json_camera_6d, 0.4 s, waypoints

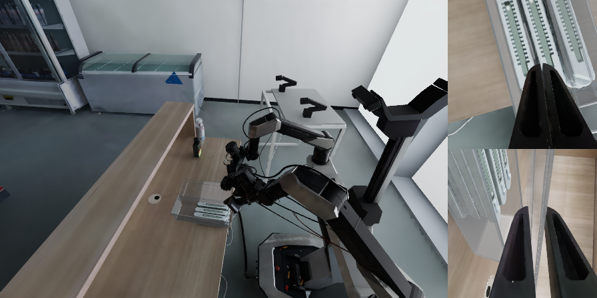R 15 169 975, -39 73 -56, -9 -63 -77, 8. L 8 221 833, -65 36 67, 41 -57 71, 0. Camera 864, 0 -78 -62
{"right": {"position": [0.015, 0.169, 0.975], "rotation": [0.914, 0.250, -0.318, -0.094, -0.634, -0.768], "gripper": 0.008}, "left": {"position": [0.008, 0.221, 0.833], "rotation": [-0.640, -0.735, -0.226, 0.407, -0.573, 0.712], "gripper": 0.000}}

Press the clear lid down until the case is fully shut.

{"right": {"position": [-0.005, 0.190, 0.953], "rotation": [0.921, 0.245, -0.304, -0.082, -0.640, -0.764], "gripper": 0.000}, "left": {"position": [0.008, 0.221, 0.834], "rotation": [-0.639, -0.735, -0.226, 0.406, -0.573, 0.712], "gripper": 0.000}}
